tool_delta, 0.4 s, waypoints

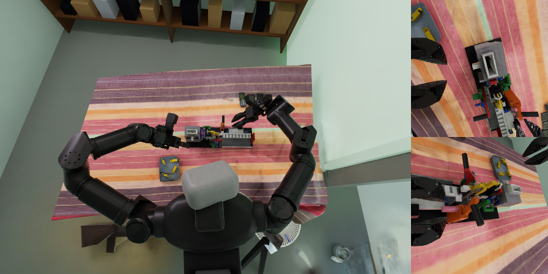R 154 1155 444, -71 68 -17, 1 26 97, 28. L -131 1080 287, 37 92 10, 89 -33 -31, 29. Camera 1286, -1 96 30, 100 2 0

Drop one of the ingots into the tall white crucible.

R500500500500500500501 L366448490527498520501
